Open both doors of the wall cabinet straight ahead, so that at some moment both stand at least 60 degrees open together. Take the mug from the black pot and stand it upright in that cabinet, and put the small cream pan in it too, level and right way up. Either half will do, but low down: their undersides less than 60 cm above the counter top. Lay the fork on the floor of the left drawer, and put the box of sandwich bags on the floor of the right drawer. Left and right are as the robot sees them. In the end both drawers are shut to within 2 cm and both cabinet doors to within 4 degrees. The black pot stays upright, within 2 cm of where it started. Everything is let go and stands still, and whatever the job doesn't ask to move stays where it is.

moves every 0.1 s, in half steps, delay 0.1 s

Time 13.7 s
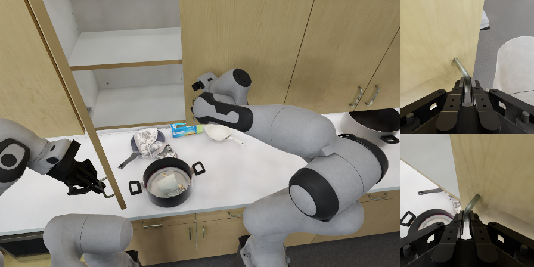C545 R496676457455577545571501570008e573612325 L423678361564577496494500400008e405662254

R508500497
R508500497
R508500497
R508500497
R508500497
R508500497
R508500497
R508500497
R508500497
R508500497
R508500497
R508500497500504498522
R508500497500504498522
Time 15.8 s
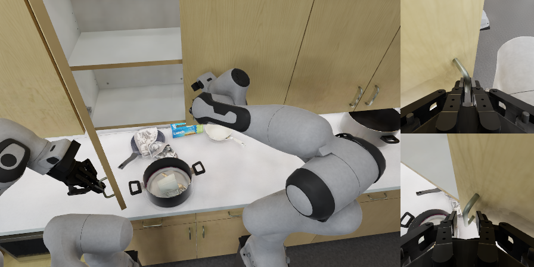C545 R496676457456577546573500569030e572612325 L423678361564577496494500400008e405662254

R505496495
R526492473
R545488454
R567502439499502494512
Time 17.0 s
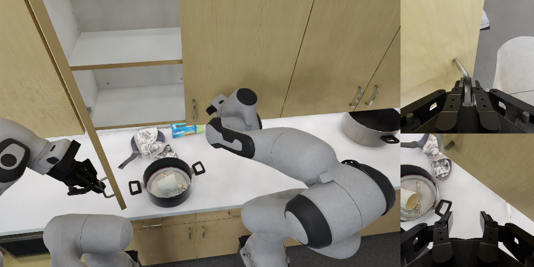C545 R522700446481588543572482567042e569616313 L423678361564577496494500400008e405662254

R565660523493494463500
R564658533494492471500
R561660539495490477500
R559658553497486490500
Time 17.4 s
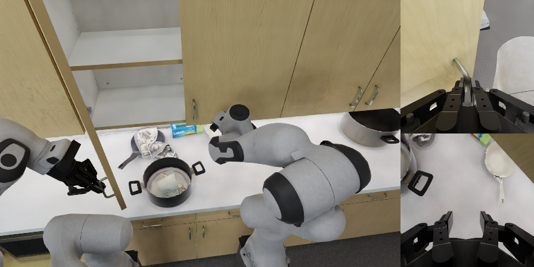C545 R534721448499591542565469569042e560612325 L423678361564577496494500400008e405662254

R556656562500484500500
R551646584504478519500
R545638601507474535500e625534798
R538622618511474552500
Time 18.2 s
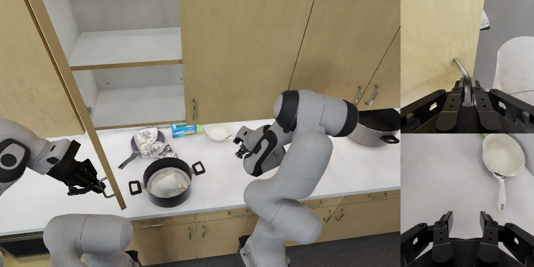C545 R554754469474584547557474578042e585620383 L423678361564577496494500400008e405662254

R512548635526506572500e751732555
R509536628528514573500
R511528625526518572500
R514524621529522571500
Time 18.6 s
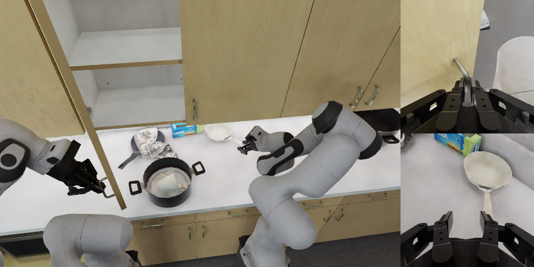C545 R559760484451567556565485575042e619646390 L423678361564577496494500400008e405662254

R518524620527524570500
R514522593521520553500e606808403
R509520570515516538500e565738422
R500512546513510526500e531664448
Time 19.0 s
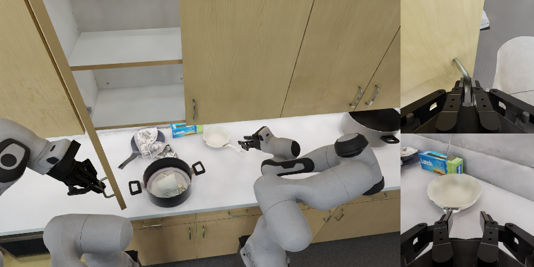C545 R562762496441548565573497568042e639677382 L423678361564577496494500400008e405662254

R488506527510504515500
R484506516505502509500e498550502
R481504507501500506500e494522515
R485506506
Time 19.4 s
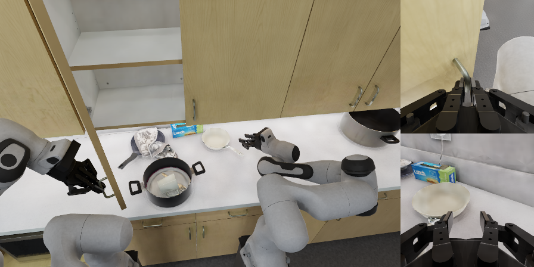C545 R563762499440540569575498566042e643694375 L423678361564577496494500400008e405662254

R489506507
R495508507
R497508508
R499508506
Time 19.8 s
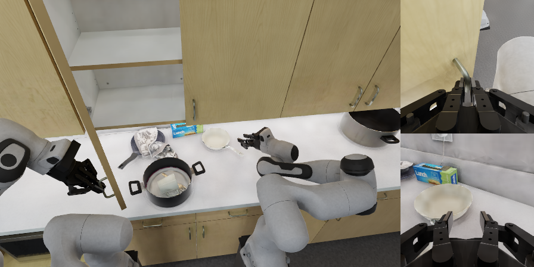C545 R561762499439540569575500566042e643695376 L423678361564577496494500400008e405662254

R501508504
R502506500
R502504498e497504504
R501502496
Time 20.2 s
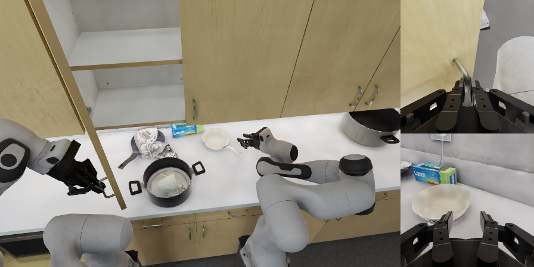C545 R561763501439539569575500566042e642696376 L423678361564577496494500400008e405662254

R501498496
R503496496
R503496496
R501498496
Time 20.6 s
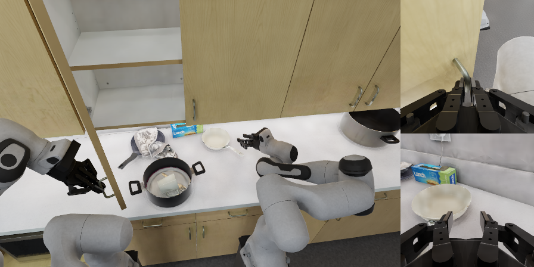C545 R561763501439539569575500566042e642697376 L423678361564577496494500400008e405662254

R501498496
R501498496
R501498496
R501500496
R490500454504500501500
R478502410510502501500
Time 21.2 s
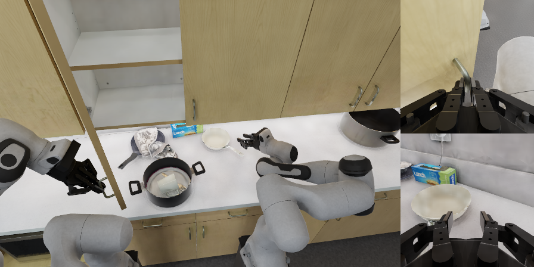C545 R561763500439538570575499566042e642696377 L423678361564577496494500400008e405662254

R466502382502500500500e490394527
R457500373489496494500e490378517
R469492413483494494500
R483486449487496494500
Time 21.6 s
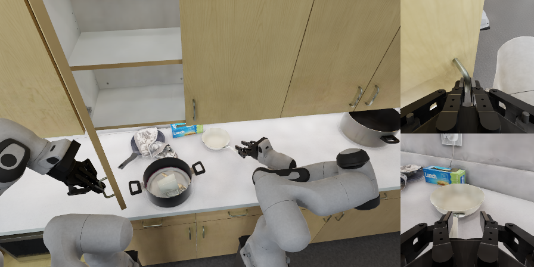C545 R556764486439533572576499565042e642689378 L423678361564577496494500400008e405662254

R499492476491498495500e493444505
R507498491493500495500
R505504497494500497500
R502504498494502499500
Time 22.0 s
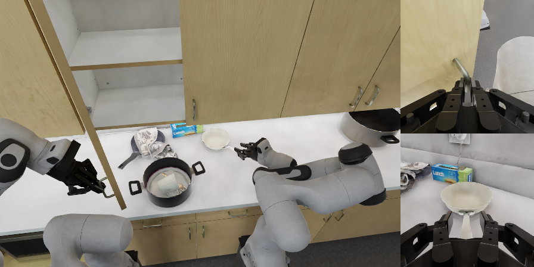C545 R555762482438537570575499566042e641682378 L423678361564577496494500400008e405662254

R500504498
R498502498
hold
hold
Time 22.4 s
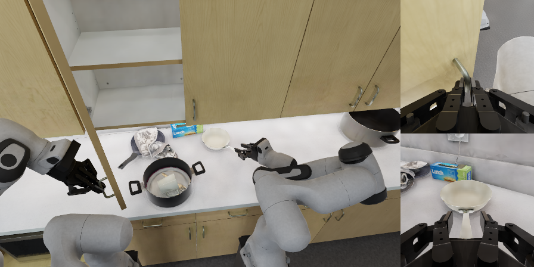C545 R555763481439538569575500566042e641681378 L423678361564577496494500400008e405662254

hold
hold
hold
hold
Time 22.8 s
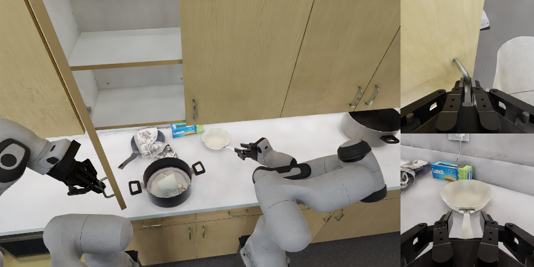C545 R555762481439539569575500566042e641679379 L423678361564577496494500400008e405662254

hold
hold
R493514509498500500500
R488528514
R481542524497498495500e492534527
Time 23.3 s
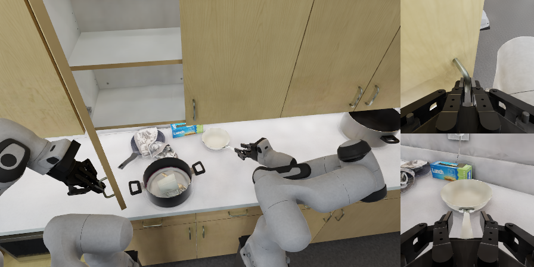C545 R555763481439539569575501566042e640679380 L423678361564577496494500400008e405662254

R476552531497498494500e489544535
R475552533499498494500
R473546533
R478536529
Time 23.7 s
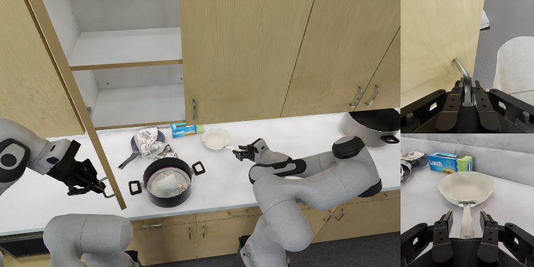C545 R553769483441544567575501566042e638680385 L423678361564577496494500400008e405662254

R485532524
R492526517
R494520513e510548487
R494516511
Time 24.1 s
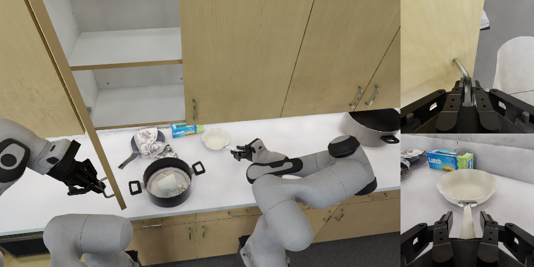C545 R551772485440545567575501566042e637682388 L423678361564577496494500400008e405662254

R494512511
R494508511
R494506511
R495504509502500502460
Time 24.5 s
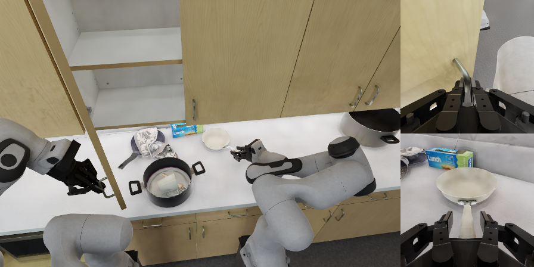C545 R551773486441545567575500566042e637684388 L423678361564577496494500400008e405662254

R495502507502500502460
R495500503502500502460e508520489
R496498501500500502475
R498498500500500502482
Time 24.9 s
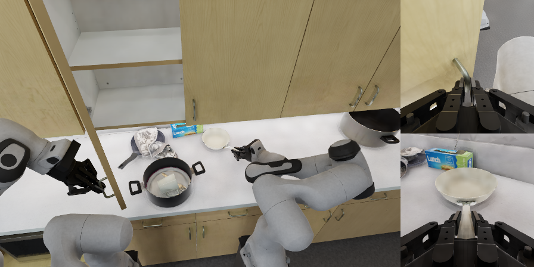C545 R550774487440544567575500566018e638687387 L423678361564577496494500400008e405662254

R498498498500500500482
R498498498500500500482
hold
hold
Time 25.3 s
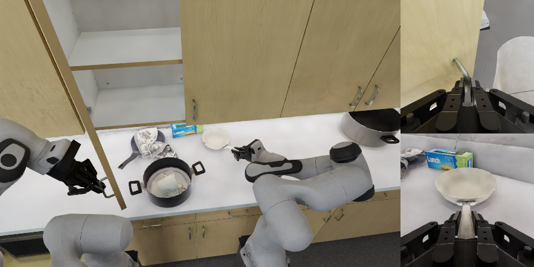C545 R550774487440543568575500566018e638689386 L423678361564577496494500400008e405662254

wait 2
R498490498
R498484498
R505470491
R512456484
R522442475
R529432464e525440437
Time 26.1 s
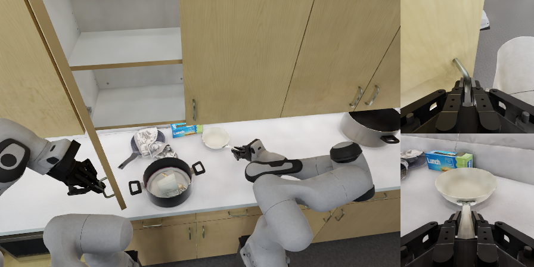C545 R550772487440542568575501566018e639688384 L423678361564577496494500400008e405662254

R527444465e520446442
R518458470
R509474477
R502484484
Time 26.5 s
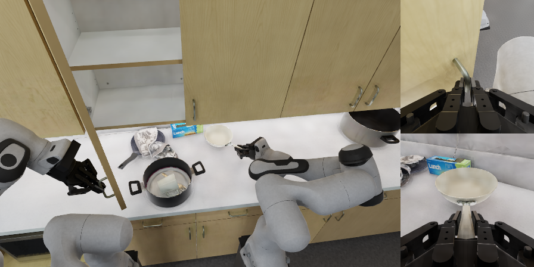C545 R554766484440542568576501565018e641684378 L423678361564577496494500400008e405662254

R497488492
R499488494
R501488494
R503490494
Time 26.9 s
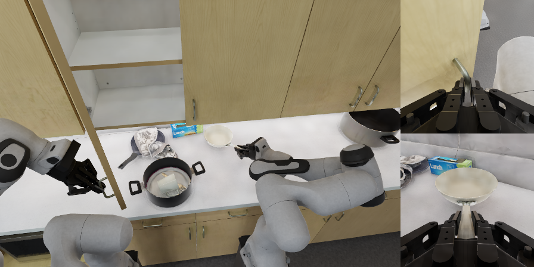C545 R554765483440542568575501566018e642683377 L423678361564577496494500400008e405662254

R503494496
R502498498
hold
hold
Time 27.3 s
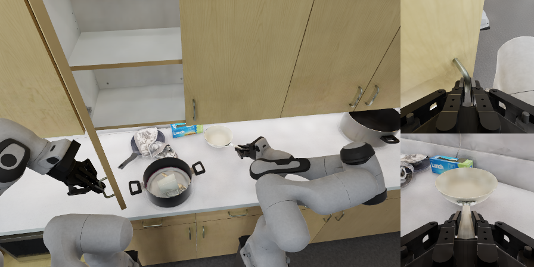C545 R554764482440544567575500567018e641680377 L423678361564577496494500400008e405662254

hold
hold
R467470475498488502490
R434440449496476499490
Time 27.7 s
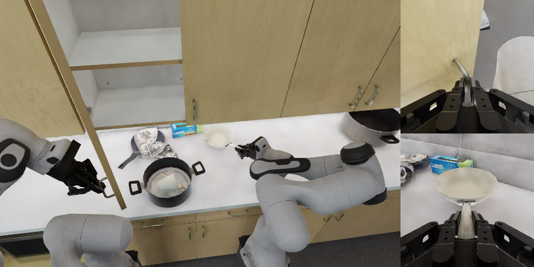C545 R554764482440544567575500567018e641679377 L423678361564577496494500400008e405662254

R408412423494464497490
R398394403495460495490
R401390394493458491490
R406394390495458489490
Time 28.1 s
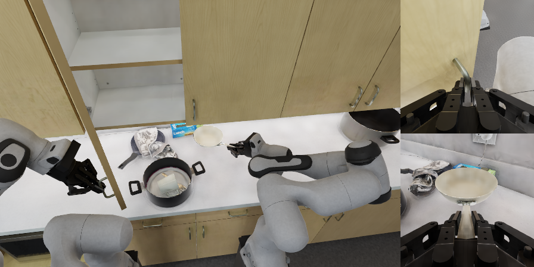C545 R540752474430544556563503578018e642673374 L423678361564577496494500400008e405662254

R408400393495458489490
R411402397497458490490
R410400403497460492490
R411398409499460494490
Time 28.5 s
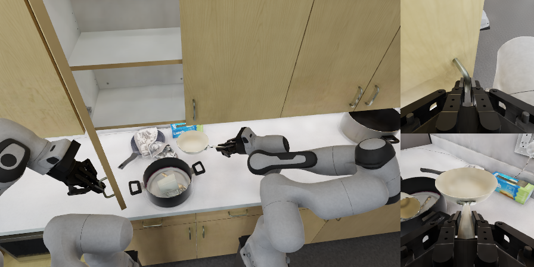C545 R523737458421550536544505590018e641663366 L423678361564577496494500400008e405662254

R409394415499462496490e515522464
R406390421500464498490
R401380430499466504490
R398372438501468508490
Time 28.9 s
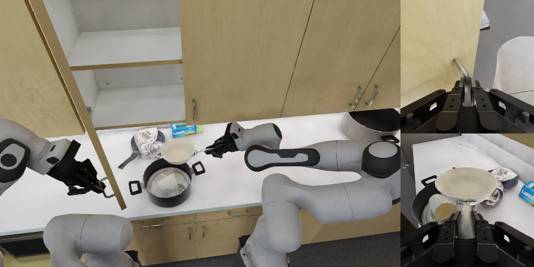C545 R509724442419557517524505597018e640660362 L423678361564577496494500400008e405662254

R392366447500472514490
R387362456500476516490e500550577
R381358470499484520490e485534595
R379354483501488522490
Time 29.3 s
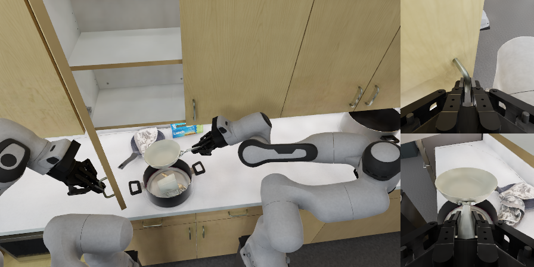C545 R493709430418556505510505599018e639660367 L423678361564577496494500400008e405662254

R380350508502498527490
R379346526506508529490
R380348550508520531490
R382358567510528530490
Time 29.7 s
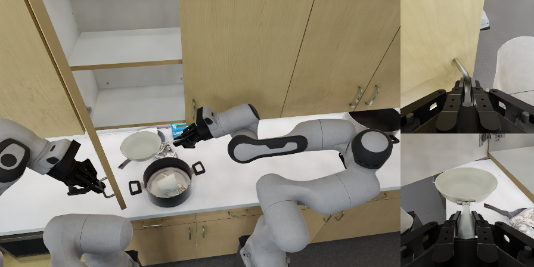C545 R475689426412547502506507600018e632656380 L423678361564577496494500400008e405662254

R379372588513538526490
R375382602515544522490
R372402624516550514490
R370418640517554508490
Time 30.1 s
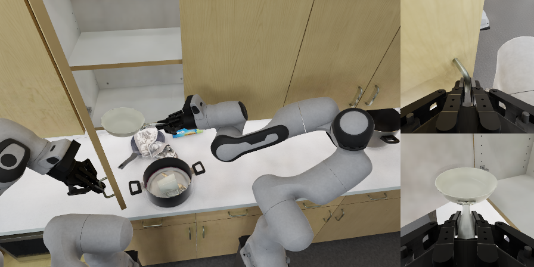C545 R459673433407532517521509597018e613636386 L423678361564577496494500400008e405662254

R377450659514556498490
R388472670511554491490
R416482658511546491490
R440476641511538493490
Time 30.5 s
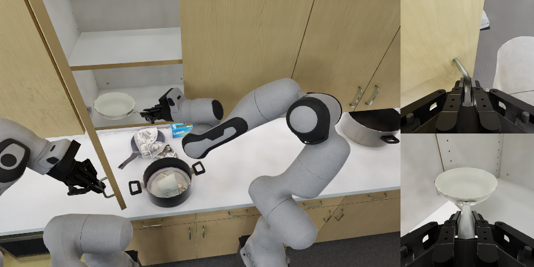C545 R443673450416537539545508589018e578615379 L423678361564577496494500400008e405662254

R461470622511530495490
R471474609506526497490
R474486601505522495490
R473496597505520493490
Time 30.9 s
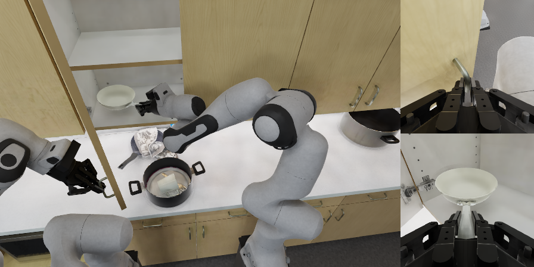C545 R436676465425540553559505580018e557613376 L423678361564577496494500400008e405662254

R469502593503518492490
R465506590503516492490
R458514583503510494490
R453524580503506496490
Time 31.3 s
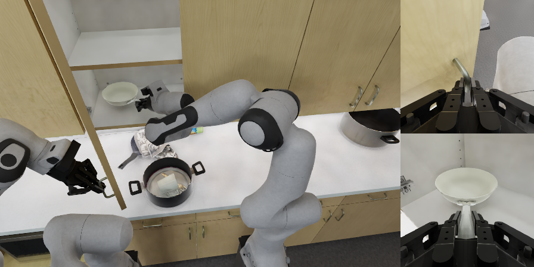C545 R434679475433544560568503573018e548615376 L423678361564577496494500400008e405662254

R456534571
R463540566
R474534555
R484526546506500501490
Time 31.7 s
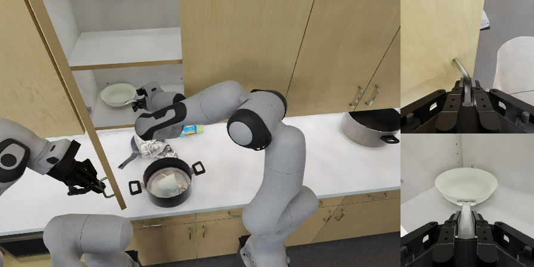C545 R429684480435546560569503572018e542618380 L423678361564577496494500400008e405662254

R491510539508500501490
R492508531506500499490
R492506527
R492504527
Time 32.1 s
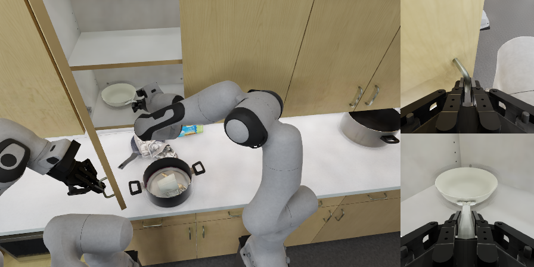C545 R428686482435545561570503572018e540620383 L423678361564577496494500400008e405662254

R492504527
R492504527
R493504525
R493502521
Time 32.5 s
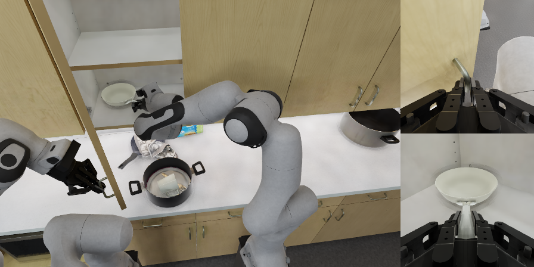C545 R428686483435545561569502572018e540621384 L423678361564577496494500400008e405662254

R496502514
R497500504
hold
R503498494
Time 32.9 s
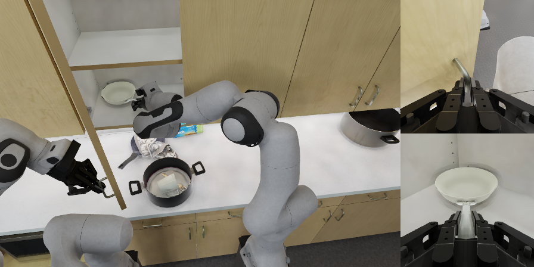C545 R427687486435544562569501572018e539622386 L423678361564577496494500400008e405662254

R503498494
R503498494
R503498494
R503498494
R503498494
R503498494
R505498497
R505498497
R505498497500500500522
R505498497500500500522
R505498497500500500522
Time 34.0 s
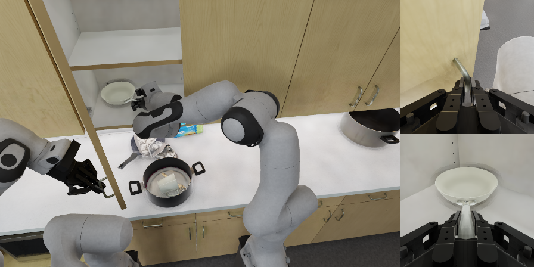C545 R427687486435544562569501572022e539622386 L423678361564577496494500400008e405662254

R505502497498500500513
R505508497
R502512498
R502510500
